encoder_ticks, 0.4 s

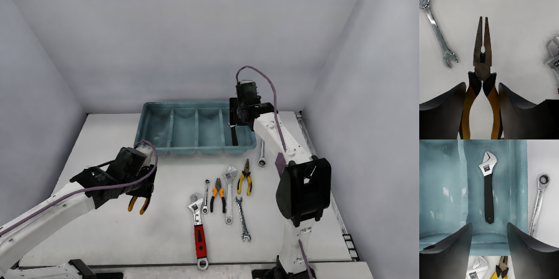R joints 14 115 106 -33 10 9, 531 -202 187, 75 1 -66, 1 -100 -1, 46. L joints -36 77 60 -41 -13 -19, 270 145 132, 55 -13 -83, -22 -97 0, 45. Camera -52 -66 799, 62 -2 -79, -2 -100 0
2202,3360,3258,1670,2156,2150,46,1637,2929,2732,1582,1905,1834,45

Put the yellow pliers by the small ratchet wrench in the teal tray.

2211,3328,3194,1632,2155,2166,93,1714,3023,2866,1595,1943,1878,0
